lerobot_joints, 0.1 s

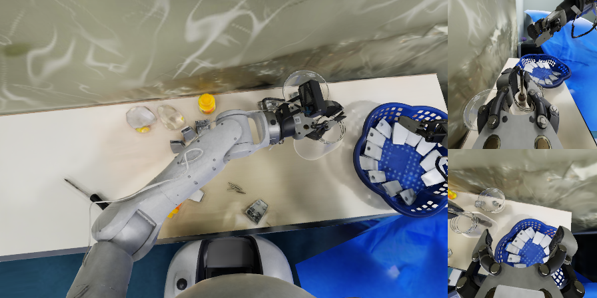R joints -94 -34 127 -117 -20 -9 67, 444 -425 229, 79 21 -58, 27 -96 1, 121. L joints 39 -89 -35 -73 52 -28 -7, 442 -243 208, 17 -98 1, -98 -17 1, 7. Camera 233 27 797, 22 -1 -97, -2 -100 0
{"right_j1.pos": -94.1, "right_j2.pos": -33.7, "right_j3.pos": 126.6, "right_j4.pos": -117.2, "right_j5.pos": -20.1, "right_j6.pos": -8.6, "right_j7.pos": 67.0, "right_grip.pos": 100, "left_j1.pos": 38.5, "left_j2.pos": -89.0, "left_j3.pos": -35.4, "left_j4.pos": -72.8, "left_j5.pos": 51.7, "left_j6.pos": -28.4, "left_j7.pos": -7.0, "left_grip.pos": 6}

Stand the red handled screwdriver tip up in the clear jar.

{"right_j1.pos": -94.1, "right_j2.pos": -33.7, "right_j3.pos": 126.6, "right_j4.pos": -117.2, "right_j5.pos": -20.1, "right_j6.pos": -8.6, "right_j7.pos": 67.0, "right_grip.pos": 100, "left_j1.pos": 38.8, "left_j2.pos": -89.0, "left_j3.pos": -35.1, "left_j4.pos": -72.4, "left_j5.pos": 51.9, "left_j6.pos": -28.5, "left_j7.pos": -6.7, "left_grip.pos": 0}
